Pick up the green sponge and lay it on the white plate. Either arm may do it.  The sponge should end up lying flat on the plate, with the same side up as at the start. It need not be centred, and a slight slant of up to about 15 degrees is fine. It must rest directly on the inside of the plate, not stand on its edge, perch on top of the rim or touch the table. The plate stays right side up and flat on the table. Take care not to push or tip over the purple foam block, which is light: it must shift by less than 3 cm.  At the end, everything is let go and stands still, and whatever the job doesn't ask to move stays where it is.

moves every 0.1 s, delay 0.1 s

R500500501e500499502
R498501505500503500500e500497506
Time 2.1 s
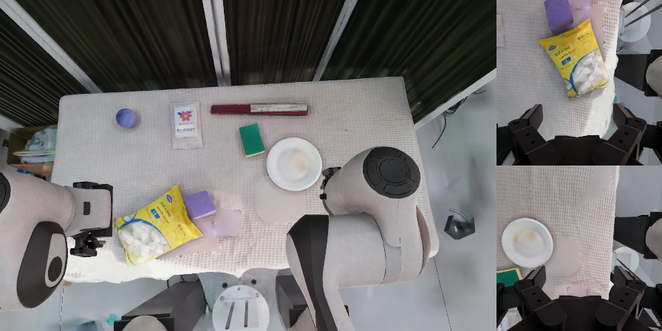C577 R542683268500600495507495400085e552594154 L418682261499600497509497400085e427594146

R496501512500506500500e500494513
R493503519500509500500e500491522
R490504524500511499500e500489529
R488506527500513499500e500489533
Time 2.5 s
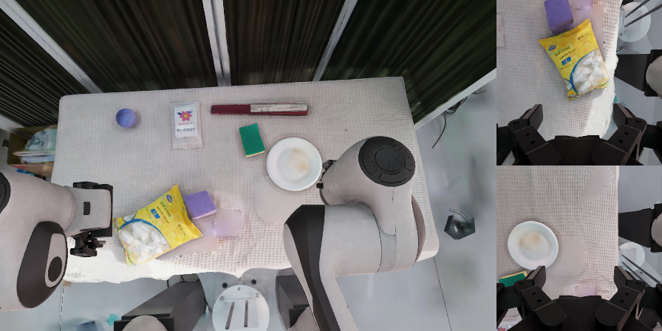C577 R540684274500600496495496400085e552591161 L418682261499600497509497400085e427594146

R486508531501515499500e499489537
R485511535501517499500e497490542
R483515537500519499500e496492547
R480518539500520499500e494494551
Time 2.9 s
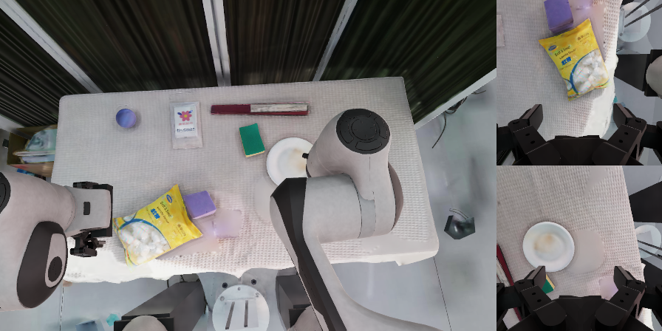C577 R534689287500600497470497405085e551588177 L418682261499600497509497400085e427594146

R478521541501520499500e492497552
R477525540501521499500e491501552
R476528539500522499500e489504553
R475532539501522499500e488508553
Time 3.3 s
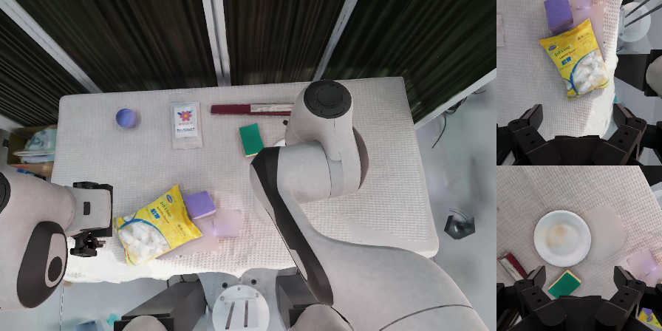C577 R525699303500600497441498419085e547588197 L418682261499600497509497400085e427594146

R475534537501521499500e486511551
R474536532501520499500e486514547
R474537529500520499500e485516545
R476537528501519499500e484518542
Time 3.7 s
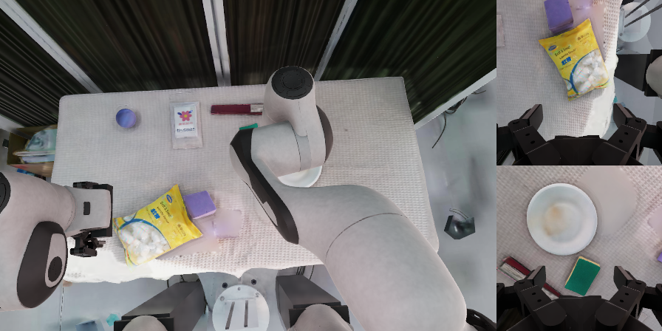C577 R514714316500600498419499441085e542593217 L418682261499600497509497400085e427594146

R478537524501518500500e485520537
R480535520501516500500e486519532
R482532516500514500500e487518527
R484527513500512500500e489517523
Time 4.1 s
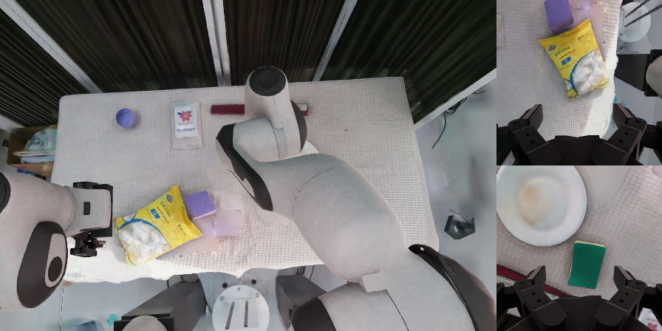C577 R505729324500600499408500462085e536600230 L418682261499600497509497400085e427594146

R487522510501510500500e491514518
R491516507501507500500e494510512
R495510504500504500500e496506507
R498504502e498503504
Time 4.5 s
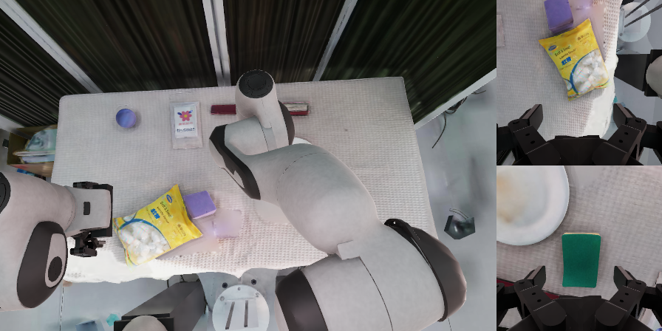C577 R501736327500600500404500472085e533605236 L418682261499600497509497400085e427594146

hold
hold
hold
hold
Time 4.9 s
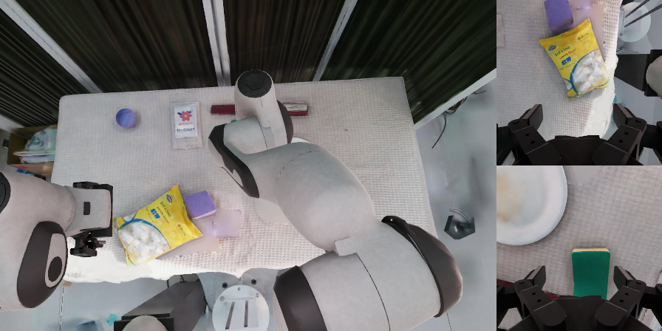C577 R501736327500600500404500472085e533605236 L418682261499600497509497400085e427594146

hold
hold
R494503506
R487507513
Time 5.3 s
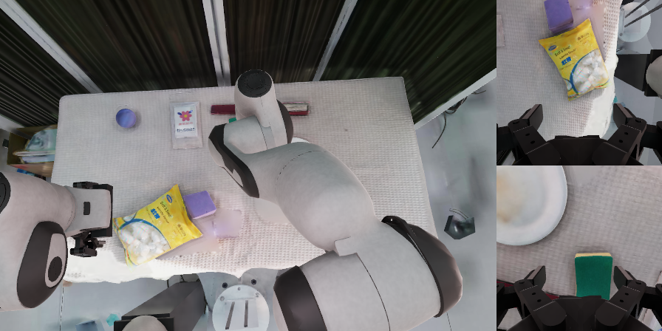C577 R501736328500600500404500472085e532606238 L418682261499600497509497400085e427594146

R483512517
R484514516
R488515513
R490517511500501499500
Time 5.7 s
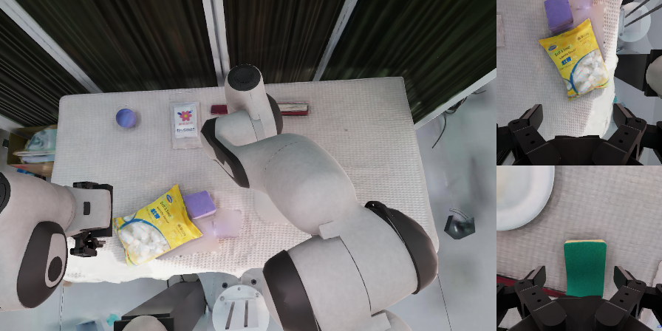C577 R495741334500600500404500472085e529612243 L418682261499600497509497400085e427594146

R493520507
R497519504
R500514502
R501507501
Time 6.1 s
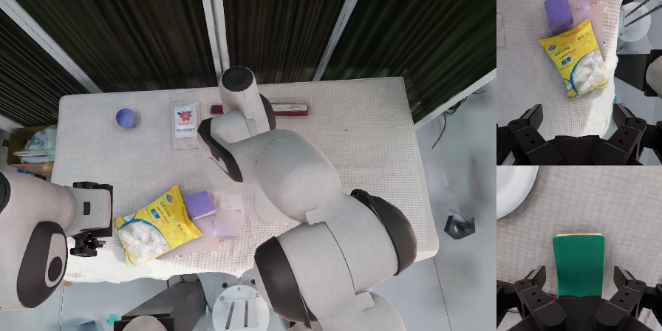C577 R493748335500600499404500473085e527616246 L418682261499600497509497400085e427594146

R500507501
R500508501
R500510501
R500509502
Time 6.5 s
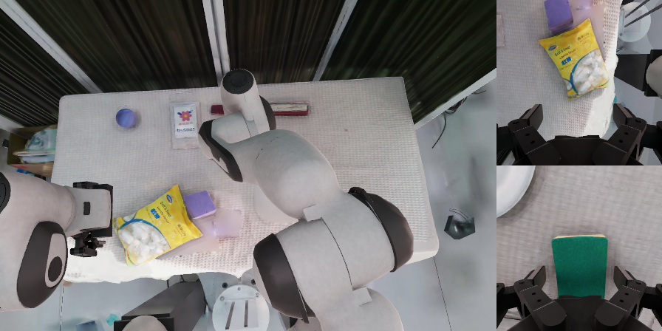C577 R493751335500600499404500473085e527618247 L418682261499600497509497400085e427594146

R500507502
R500508502
R500506501
R500503501
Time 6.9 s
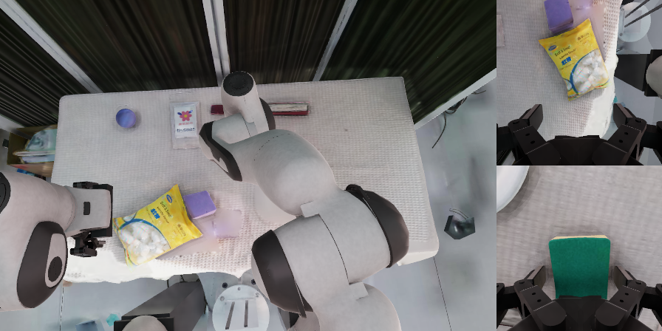C577 R493753335500600499404500473085e526619248 L418682261499600497509497400085e427594146

hold
hold
hold
hold
R500501500500500500460
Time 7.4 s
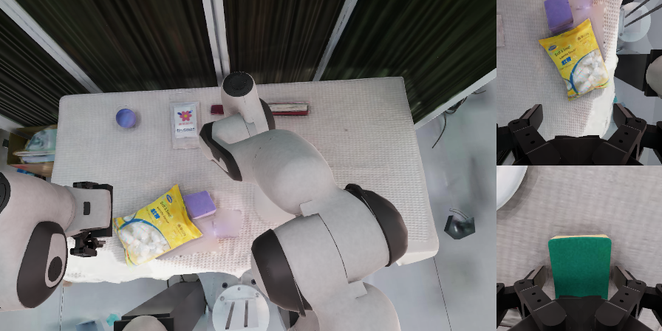C577 R493753335501600499404500473085e526619249 L418682261499600497509497400085e427594146

R500500500500500500460
R500500500500500501460
R500500500500500501460
R500500500500500500460
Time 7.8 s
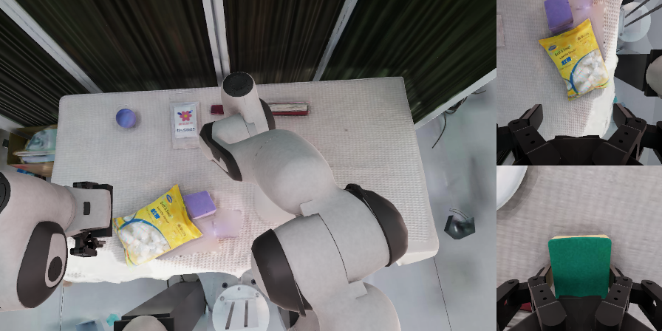C577 R493753336500600500404500473058e526619249 L418682261499600497509497400085e427594146

R500501500500500500460
R500500500500500500460
R500499500500500500460
R502484498
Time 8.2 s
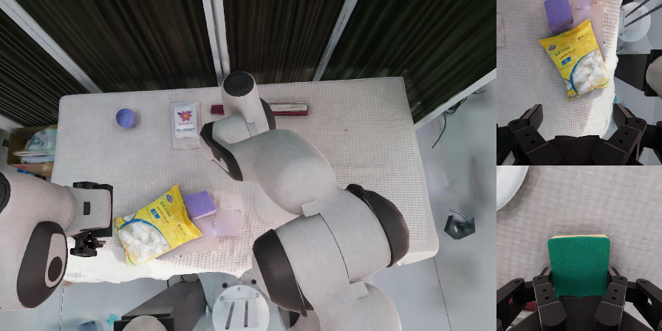C577 R493753336500600500404500473056e527618247 L418682261499600497509497400085e427594146

R505468496
R513459491
R518463487
R513484490
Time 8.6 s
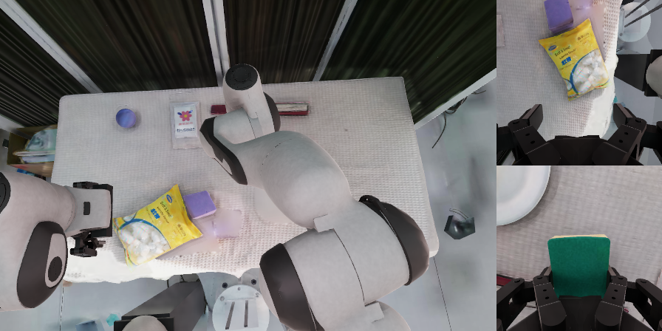C577 R497739333500600500404500473056e529612243 L418682261499600497509497400085e427594146

R503497496
R497502500
R497501501
R499498501
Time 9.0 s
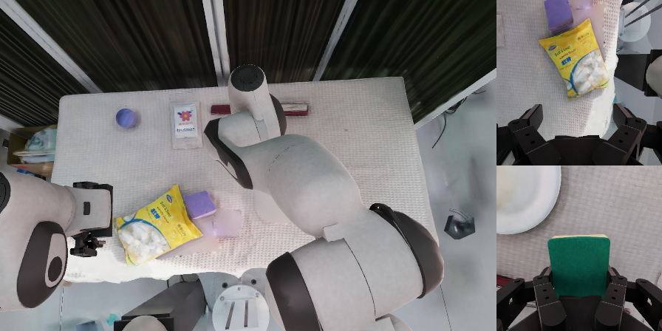C577 R498739332500600500404500473056e531609241 L418682261499600497509497400085e427594146

R500498501
hold
R509500496e504496497
R531502486e513489491
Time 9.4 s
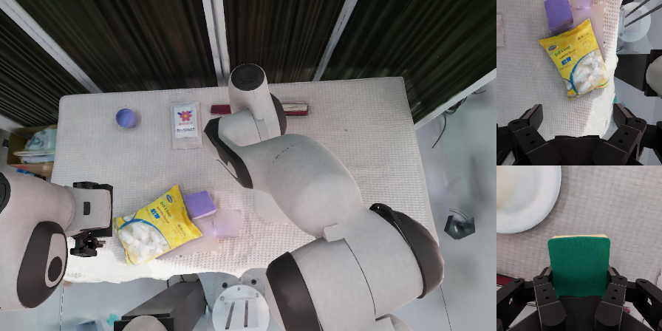C577 R499739332500600499404500473056e533608239 L418682261499600497509497400085e427594146

R559505471e523480483
R576506457e530474475
R572506449e528475471
R554505452e521480473
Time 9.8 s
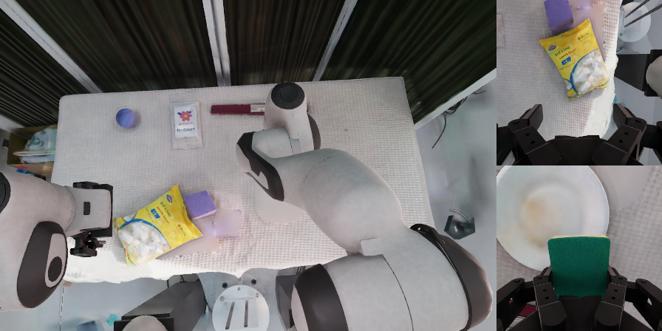C577 R527741317501600499404500474056e540602233 L418682261499600497509497400085e427594146

R531504467e512488482
R510502487e504496493
R499500500
R497499503
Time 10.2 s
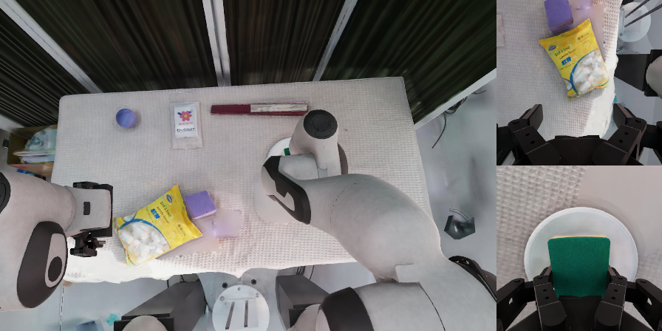C577 R535742308500600500404500473056e545597227 L418682261499600497509497400085e427594146

hold
hold
hold
R500508501
R499514502
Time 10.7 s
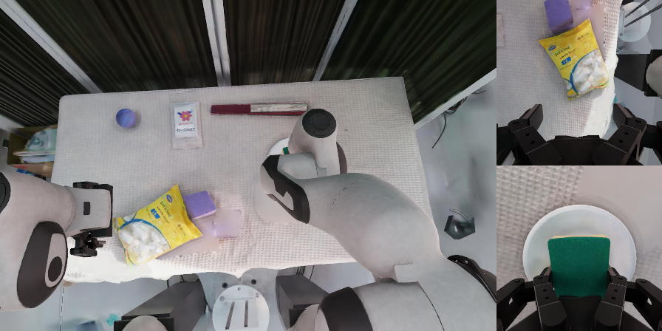C577 R534742308500600499404500473056e544598229 L418682261499600497509497400085e427594146

R499517503
R499510503
R499505502
R500505501
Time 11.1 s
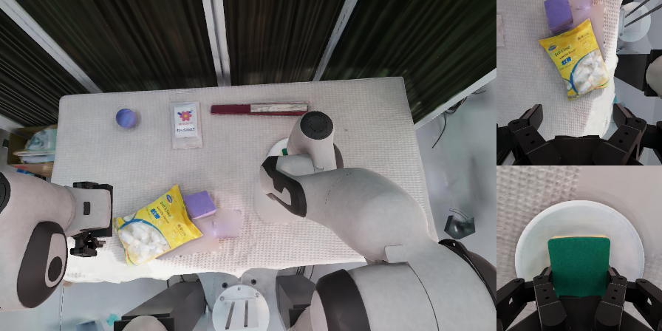C577 R534747309500600499404500473056e544600232 L418682261499600497509497400085e427594146

R500508500
R500509501
R499507501
R499506501
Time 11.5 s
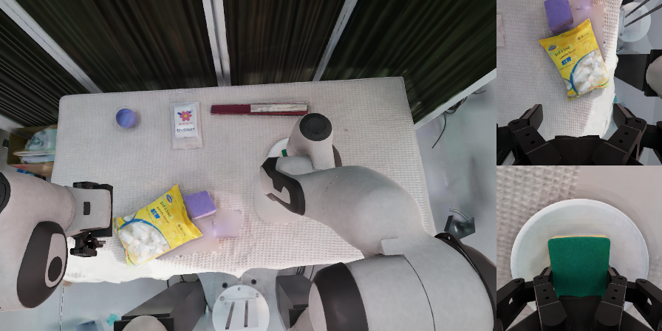C577 R534750309500600499404500473056e544602234 L418682261499600497509497400085e427594146

R500504501
R500502501
hold
hold
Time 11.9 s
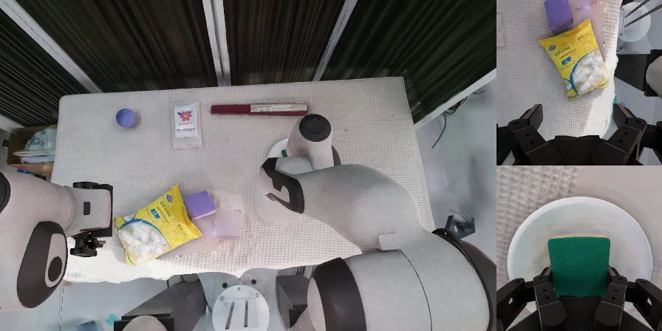C577 R534752309500600499404500473056e544602235 L418682261499600497509497400085e427594146

hold
R500500500500500500529
R500499500500500500529
R500499500500500500529
R500498500500500500522
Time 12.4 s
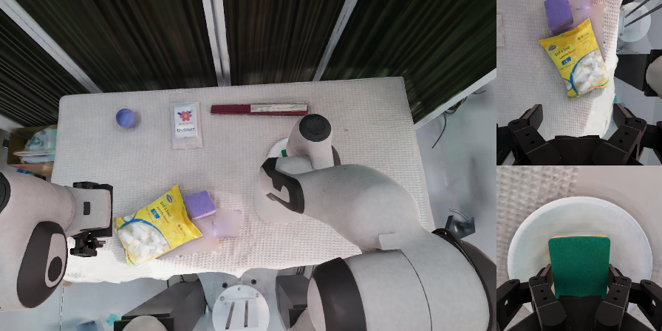C577 R534751309500600500404500473071e544602235 L418682261499600497509497400085e427594146

R500495500500500500514
R500493499500500500506
R500476499
R500461498
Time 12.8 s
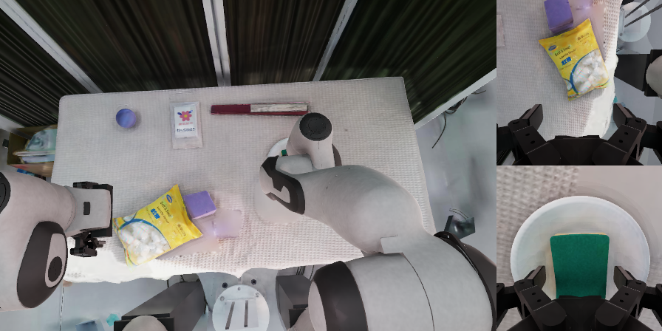C577 R534748310500600500404500473085e544600231 L418682261499600497509497400085e427594146

R500446498
R500444497
R500470498
R500493498
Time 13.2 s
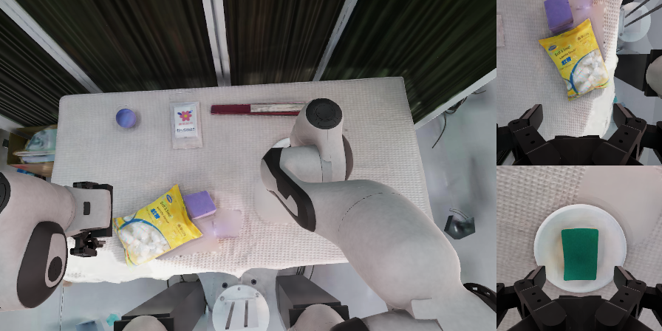C577 R534727310500600500404500473085e545594220 L418682261499600497509497400085e427594146

R499508499
R499504501
R499497501
R500498499
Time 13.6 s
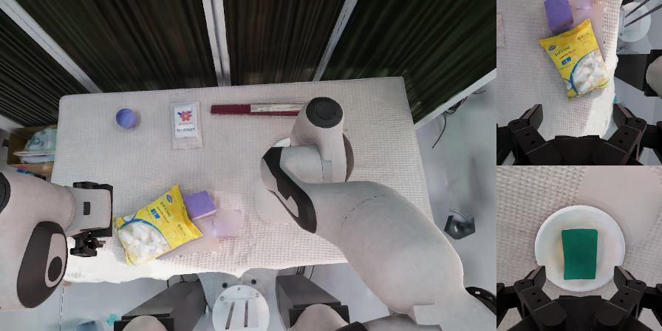C577 R534729310500600500404500473085e546593219 L418682261499600497509497400085e427594146

hold
hold
hold
hold
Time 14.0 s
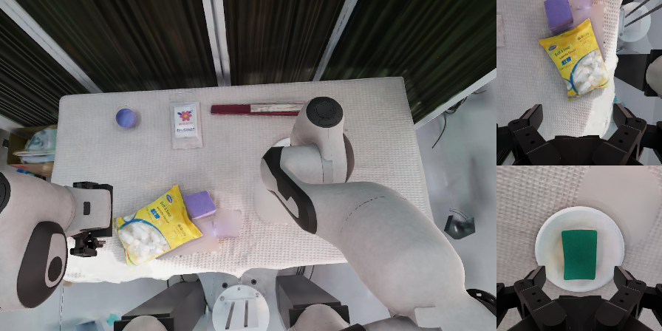C577 R534729309500600500404500473085e546593219 L418682261499600497509497400085e427594146

hold
hold
hold
hold
